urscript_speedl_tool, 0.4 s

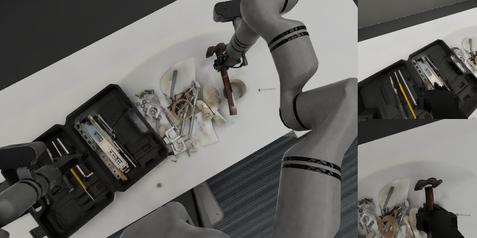R 172 600 238, 0 100 0, 98 0 20, 27. L -328 570 -73, -3 96 27, 99 0 12, 39. Camera 706, 1 100 8, 100 -1 0

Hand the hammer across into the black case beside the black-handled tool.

speedl(in_tool([0.000, -0.001, -0.001, 0.00, 0.01, 0.00]), a=5) # right
rq_move(255) # right
speedl(in_tool([0.000, -0.001, 0.000, 0.00, 0.00, 0.00]), a=5) # left
rq_move(94) # left
